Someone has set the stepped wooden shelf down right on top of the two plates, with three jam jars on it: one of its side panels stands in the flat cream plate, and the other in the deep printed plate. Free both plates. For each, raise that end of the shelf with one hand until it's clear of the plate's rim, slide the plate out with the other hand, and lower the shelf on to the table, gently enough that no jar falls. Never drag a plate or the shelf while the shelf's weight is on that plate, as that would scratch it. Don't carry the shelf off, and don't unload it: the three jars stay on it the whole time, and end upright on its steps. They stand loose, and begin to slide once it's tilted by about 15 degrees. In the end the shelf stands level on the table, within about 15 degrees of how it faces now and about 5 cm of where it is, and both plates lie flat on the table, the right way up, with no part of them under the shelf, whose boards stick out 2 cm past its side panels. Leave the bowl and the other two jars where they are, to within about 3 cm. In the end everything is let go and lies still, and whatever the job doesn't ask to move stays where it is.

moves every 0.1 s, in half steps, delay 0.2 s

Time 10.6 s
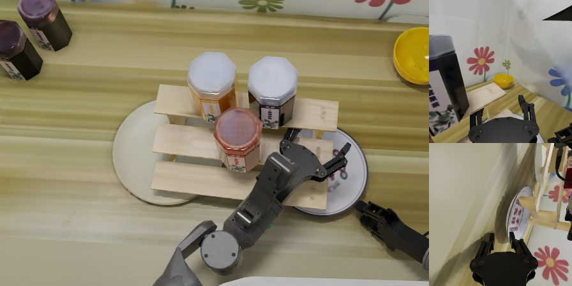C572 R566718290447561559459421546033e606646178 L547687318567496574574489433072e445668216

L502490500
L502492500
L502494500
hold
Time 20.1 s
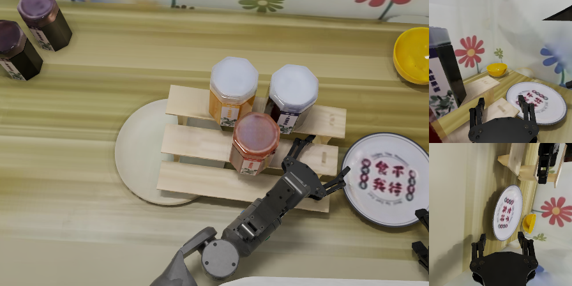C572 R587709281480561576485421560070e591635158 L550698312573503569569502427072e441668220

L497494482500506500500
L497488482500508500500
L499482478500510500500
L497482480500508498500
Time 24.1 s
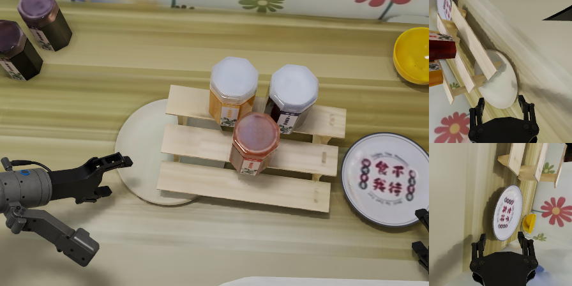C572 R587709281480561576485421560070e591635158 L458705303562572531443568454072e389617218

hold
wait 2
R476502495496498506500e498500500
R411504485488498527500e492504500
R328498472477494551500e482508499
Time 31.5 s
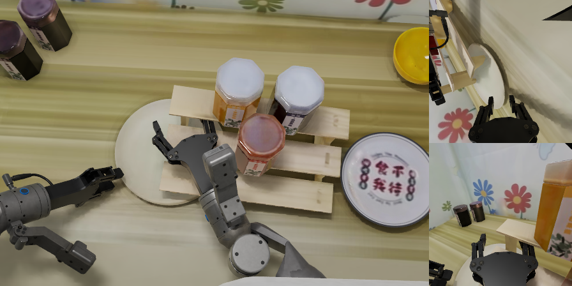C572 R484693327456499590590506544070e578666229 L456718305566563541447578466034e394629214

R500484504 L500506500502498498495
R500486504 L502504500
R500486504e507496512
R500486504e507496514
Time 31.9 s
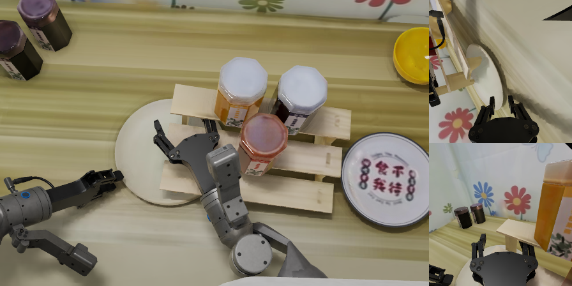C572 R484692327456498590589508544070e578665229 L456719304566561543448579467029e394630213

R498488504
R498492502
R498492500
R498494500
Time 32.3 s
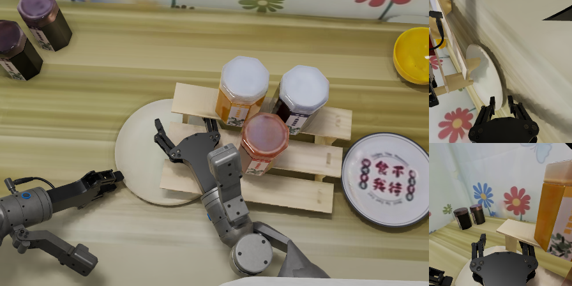C572 R485691327456497590589508544070e579665230 L456719304566561543448579467028e395631213

R498496500
hold
hold
hold
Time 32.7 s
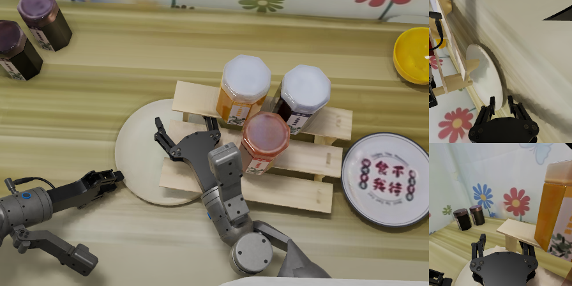C572 R485690328456496590590508544070e579665230 L456719304566561543448579467028e395631213

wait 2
L500502502
hold
L504504504
L508504504
L512506505
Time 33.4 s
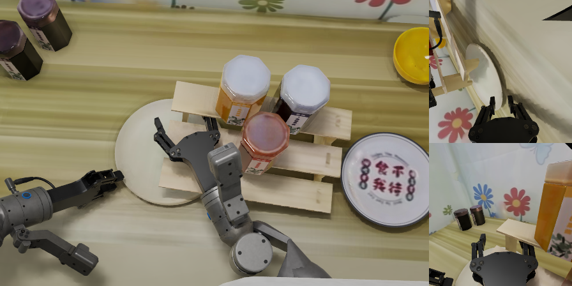C572 R485690328456496590589508544070e579665230 L456720305566561543449579467028e395631213

L514504507
L515502509
L515502511
L515502509
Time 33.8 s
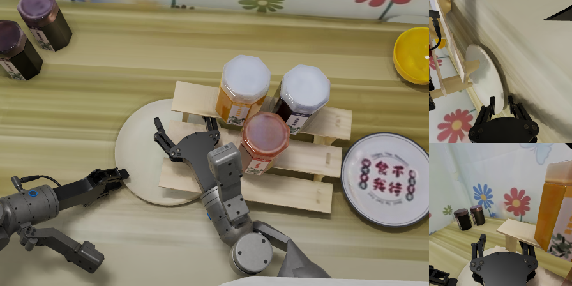C572 R485690328456496590589508544070e579665230 L458721306566561543449579467028e396633213

L510502505
L504504502
L502504500
L500508498500502500488
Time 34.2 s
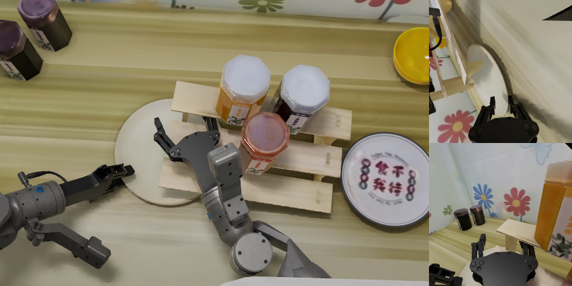C572 R485690328456496590589508544070e579665230 L461721307566561543449579467027e397635214

L498512496500502500488
L498512496498500500486
L498508498500500500492
L500504500500500500493
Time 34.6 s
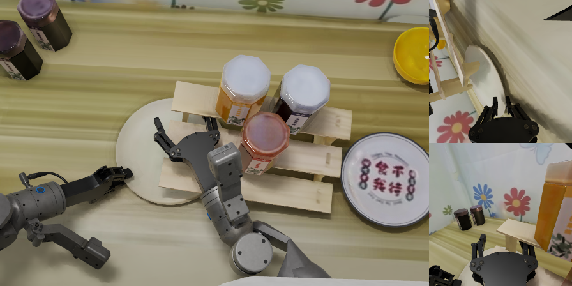C572 R485690328456496590589508544070e579665230 L460722307567561543448579467015e398636214

L500502500
L494500502500500500493
L490500503500500500494
L478500503500500500494
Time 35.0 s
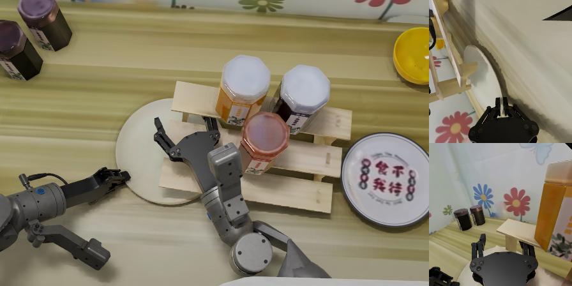C572 R485690328456496590589508544070e579665230 L460723307567561543448579467006e398636214

L470500504
L464502506
L476502505
L476502505
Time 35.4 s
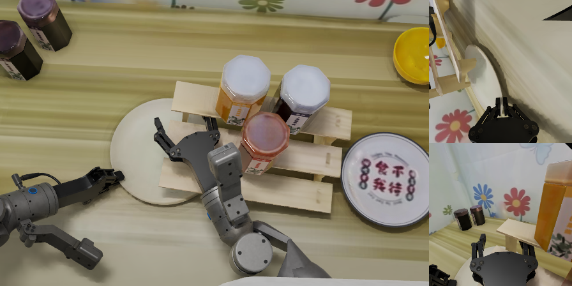C572 R485690328456496590589508544070e579665230 L457723307567560543449580467006e397635215

L472502504
L464502506
L464502506
L466502506
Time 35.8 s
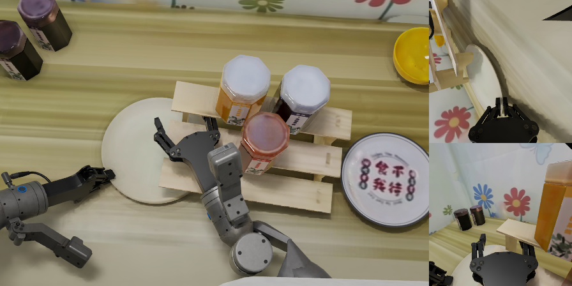C572 R485690328456496590589508544070e579665230 L452723308567560543449580467006e396634216

L468502506
L466502506
L464502506
L464502504
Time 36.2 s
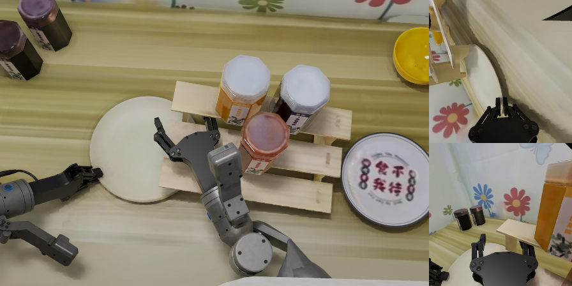C572 R485690328456496590589508544070e579665230 L447723309567560543449580467006e396633217

L466502504
L466502504
L468502506
L470502506
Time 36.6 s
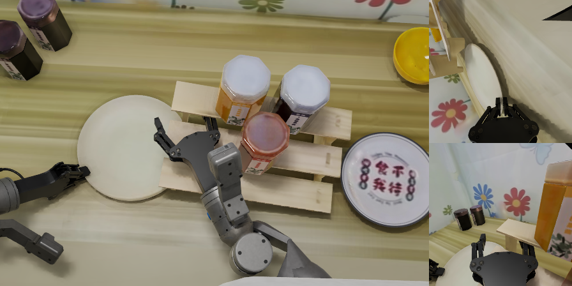C572 R485690328456496590589508544070e579665230 L441723309567560543449580468006e395633218

L474502503
L476502503
L478502501
L482504501
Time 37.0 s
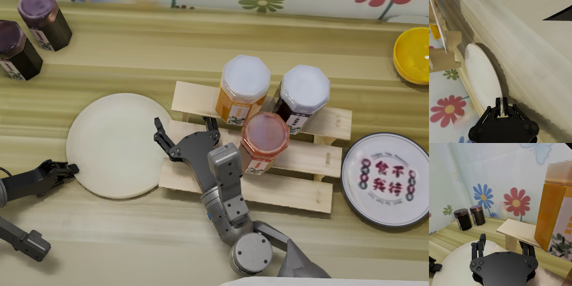C572 R485690328456496590589508544070e579665230 L436723310567560543449580468006e395632219

L482504501
L484502501
L484502501
L484504501
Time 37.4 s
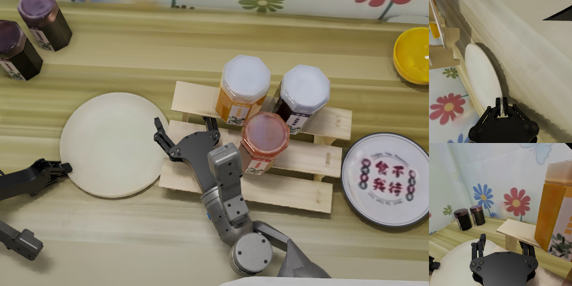C572 R485690328456496590589508544070e579665230 L433723311567560543449580468006e395632220

L486504501
L488504501
L488502499
L488502499
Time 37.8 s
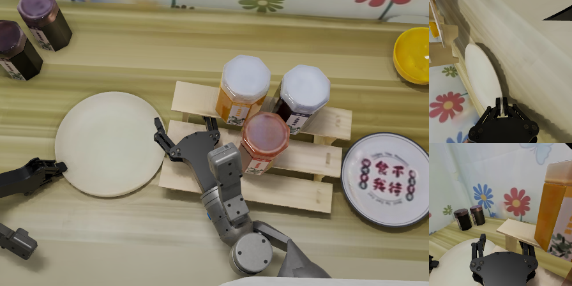C572 R485690328456496590589508544070e579665230 L430723311567560543449580468006e395632220

L488504499
L488504501
L488504501
L488502501
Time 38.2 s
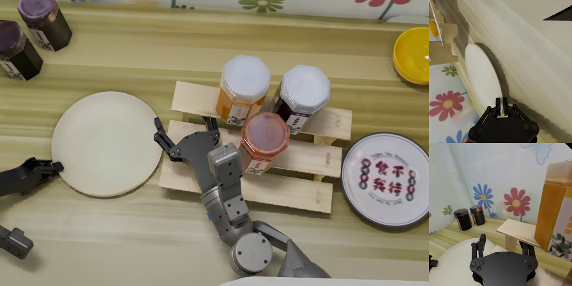C572 R485690328456496590589508544070e579665230 L429722311567560543449580468006e395632221

L488502499
L488504499
L490504499
L492504500
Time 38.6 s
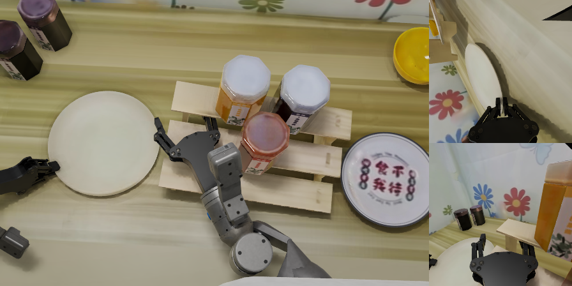C572 R485690328456496590589508544070e579665230 L427722312567560543449580468006e395632221

L496504498
L496502498
L498502498
hold
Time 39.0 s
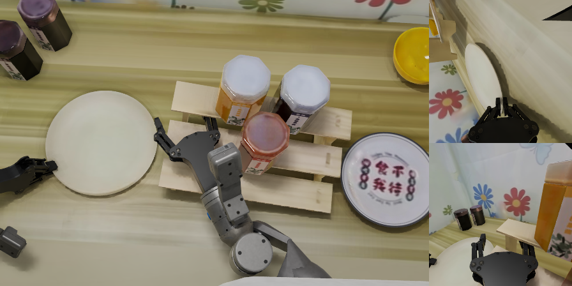C572 R485690328456496590589508544070e579665230 L426722312567560543449580468006e395632222

hold
R500502500 L498502498498500502507
R498504500498500498500
R494510500498500494500 L500496500500500500514
R492514500500500494500 L502494502
R490518501500500492500 L502492502502500500506
R490522501500500492500 L500494498
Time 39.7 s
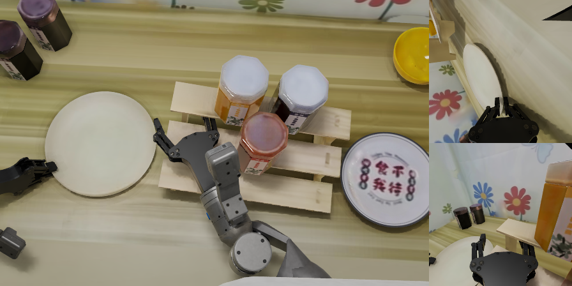C572 R484691328456498590590506544070e579665231 L426723312566561543448579467013e395632222

R492520500500500492500 L498492496500500500505
R492518500498500492500 L496490498500500498506
R496516502498500494500e499496514 L494486498500500498511
R498514502e499496514 L490486497500500500508
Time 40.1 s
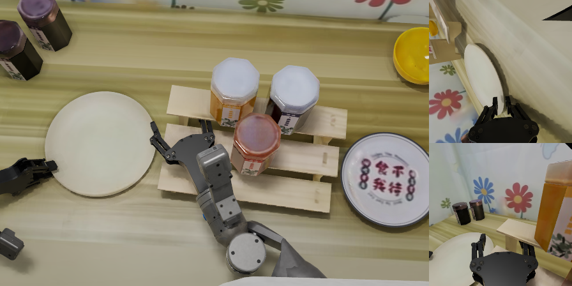C572 R482695328456500590590502544070e577665232 L425722311566561543448579467019e394631221

R500512500 L492482496500500500515
R502512500 L496480498500500498511e488474503
R504514500 L498484498502500498506e490478503
R504516500 L500488498500500500512
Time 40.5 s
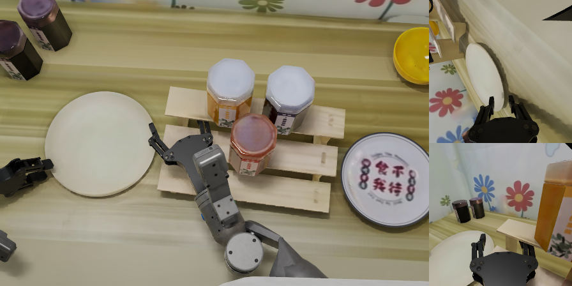C572 R482696328455501589589501545070e577665233 L423719310566562542448579467034e393628221

R504516500 L502486500500500500512
R506518500 L502484502502500500508
R506518498 L502486502
R506518498 L504488502500500498512
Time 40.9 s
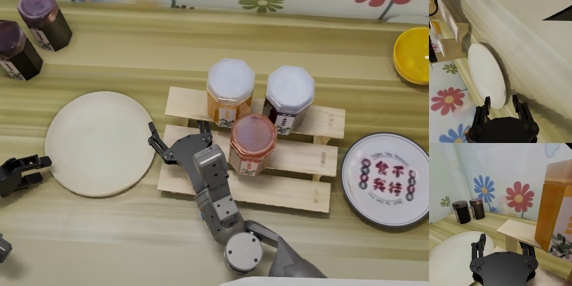C572 R482696328455500589589501545070e576665234 L422717309566562542448579467048e391624221

R506518498e505498510 L502486504500500498512
R506520498e505496510 L502484504502500500507
R506516498 L504486504
R506514500 L504488502
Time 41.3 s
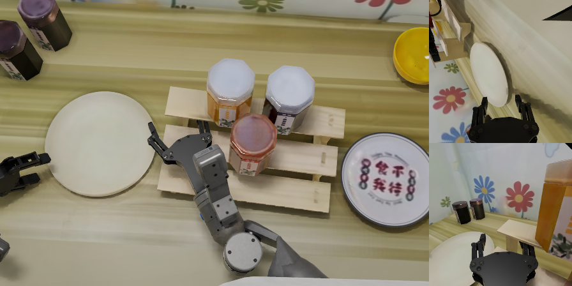C572 R481696328455500589589502545070e576664234 L422715309566562543448579467060e390623221

R504510498 L504488504500500498509
R504506498 L502488504500500498509
R502504498 L504486504500500498506
L504488504
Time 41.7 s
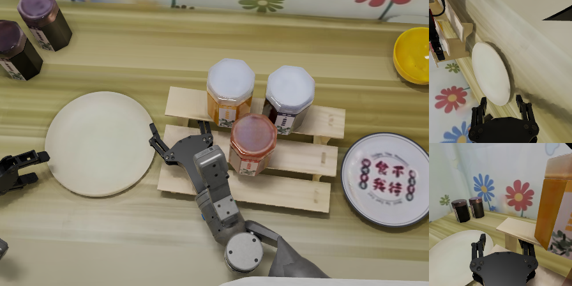C572 R482698328456501590590501544070e576664235 L422714309566562543448579467066e390621221

L504490502
L504490502
L504492504
L504496504
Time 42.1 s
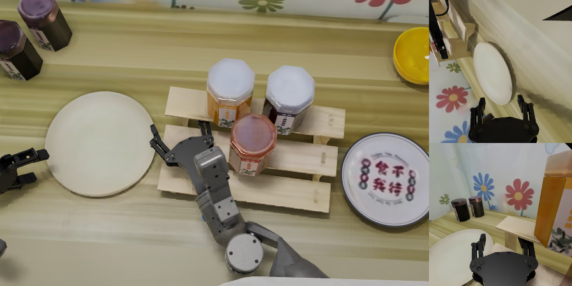C572 R482698328456501590590501544070e577664235 L423712309566562542448579467069e389619221

L504496504
L504496504
L504496504
L502496504
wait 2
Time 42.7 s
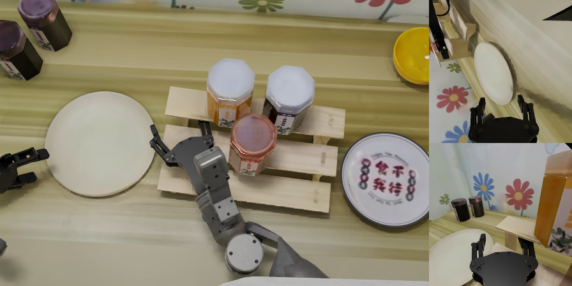C572 R482698328456501590590501544070e577664235 L423711309567561542448579467069e389619221

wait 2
R500500498500498498500
R500500494
R499500488500496500500
R497500480500492500500
R498502472500490498500
R498502468500488500500
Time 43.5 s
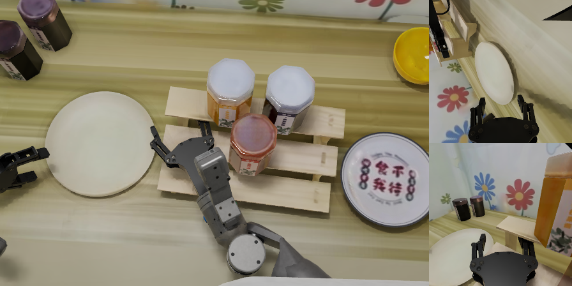C572 R482698327455501589589500545070e578664235 L423711310567561542448579467069e389619221

R496502464500488500500
R498502464500488500500
R496496464500488500500
R498492464500488500500
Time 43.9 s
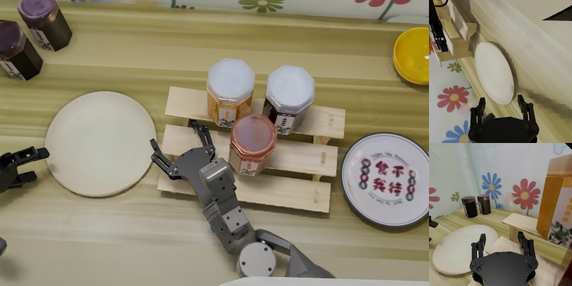C572 R482698322448501586586500552070e582664234 L423711310567561542448579467069e389619221

R498484468500488500500
R498480472500490498500
R499478480500492500500
R497476484
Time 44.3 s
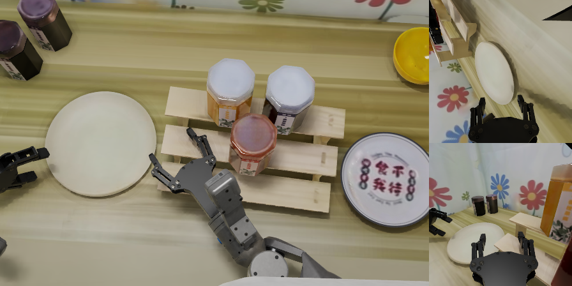C572 R481696315441501581581500559070e588663232 L423711310567561542448579467069e389619221

R499482490
R500486494
R500496496
hold
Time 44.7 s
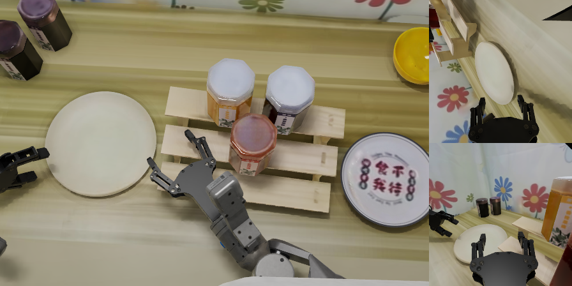C572 R481692312439501579579500561070e591662232 L423711310567561542448579467069e389619221

hold
hold
hold
hold
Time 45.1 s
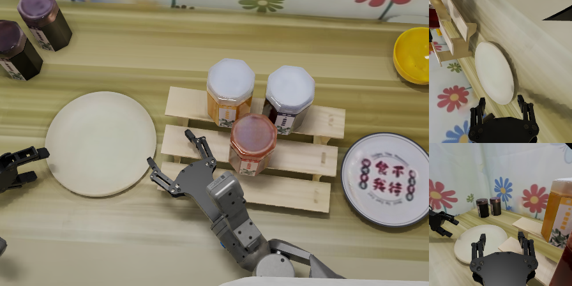C572 R481691312438501579579500562070e592662232 L423711310567561542448579467069e389619221

hold
hold
hold
hold
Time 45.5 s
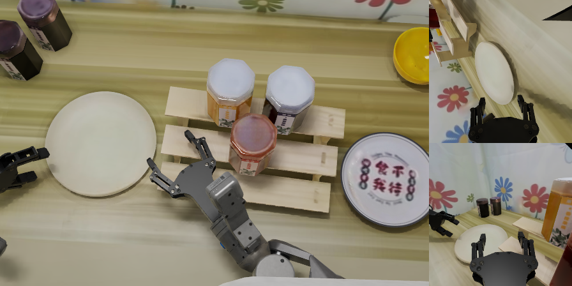C572 R481691312438501579579500562070e592662232 L423711310567561542448579467069e389619221

hold
hold
hold
hold
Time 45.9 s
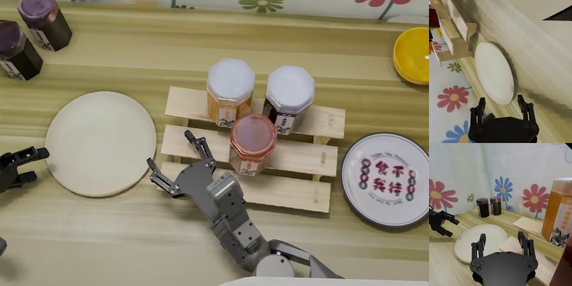C572 R481691312438501579579500562070e592662232 L423711310567561542448579467069e389619221

done
